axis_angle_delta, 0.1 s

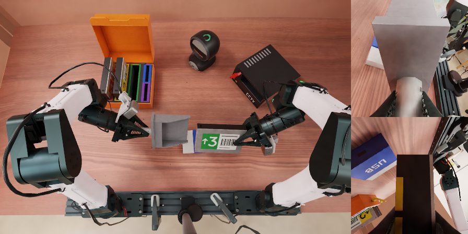R 195 -157 124, -29 82 -49, -84 3 55, 26. L 222 132 145, -24 -90 -36, -85 2 53, 22. Camera 58 28 787, 31 1 -95, -1 -100 -2

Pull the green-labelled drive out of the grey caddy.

right position: -0.2 -0.2 0.1; rotation: 0.83 0.50 -0.23 2.3; gripper: 0.0
left position: -1.2 0.7 -1.1; rotation: 0.59 0.56 -0.58 3.6; gripper: 0.0
